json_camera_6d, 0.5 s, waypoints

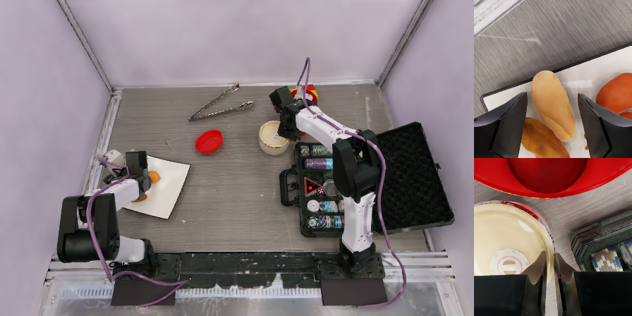R 189 -80 1064, 24 0 97, 91 33 -23, 6. L -382 98 1032, -64 -1 77, 57 -67 47, 52. Camera 971, -3 -50 -87
{"right": {"position": [0.189, -0.080, 1.064], "rotation": [0.325, -0.942, -0.079, 0.914, 0.335, -0.229], "gripper": 0.006}, "left": {"position": [-0.382, 0.098, 1.032], "rotation": [-0.508, -0.743, -0.435, 0.573, -0.669, 0.473], "gripper": 0.052}}

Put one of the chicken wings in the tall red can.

{"right": {"position": [0.190, -0.089, 1.047], "rotation": [0.336, -0.936, -0.108, 0.914, 0.351, -0.202], "gripper": 0.020}, "left": {"position": [-0.382, 0.087, 1.017], "rotation": [-0.507, -0.746, -0.433, 0.579, -0.666, 0.471], "gripper": 0.000}}
